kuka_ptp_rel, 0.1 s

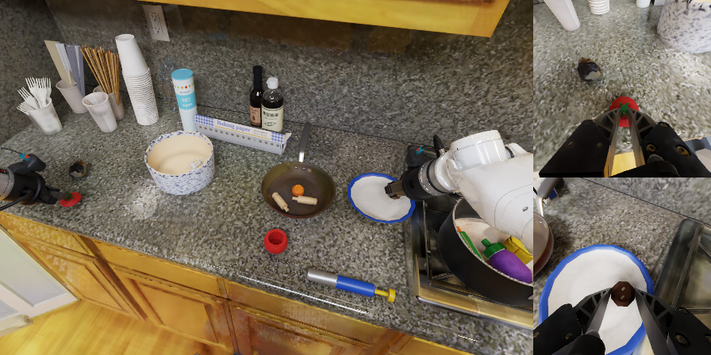R joints 20 -65 -53 -47 113 36 25, 694 -239 48, 48 22 -85, 41 -91 -1, 32. L joints -17 -17 34 -39 -59 25 -60, 491 627 40, 53 -16 -83, -30 -96 0, 9. Camera 87 -15 668, 68 15 -72, 21 -98 0

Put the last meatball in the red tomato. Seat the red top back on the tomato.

R: PTP_REL {A1 2.24, A2 0.67, A3 0.29, A4 -3.81, A5 0.74, A6 0.90, A7 -1.98}
R: GRIP(0.0)
L: PTP_REL {A1 -3.69, A2 2.14, A3 -0.10, A4 -5.10, A5 2.74, A6 3.06, A7 0.42}
L: GRIP(0.0)
